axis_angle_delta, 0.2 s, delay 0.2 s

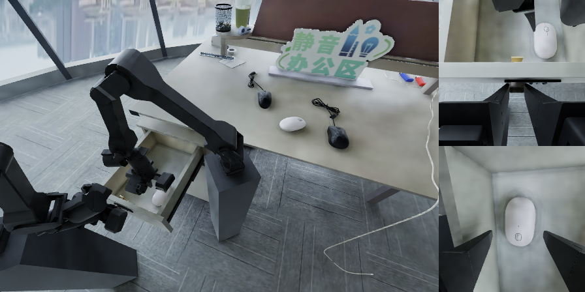R 99 -50 -160, -19 -10 -98, 67 72 -20, 71. L 57 94 -132, 36 -33 -87, -67 -74 0, 16. Camera -266 -167 471, 58 -23 -78, -36 -93 0

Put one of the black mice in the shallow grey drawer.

right position: 1.7 -1.6 9.5; rotation: 0.50 0.58 0.64 0.1; gripper: 7.5
left gripper: 0.0
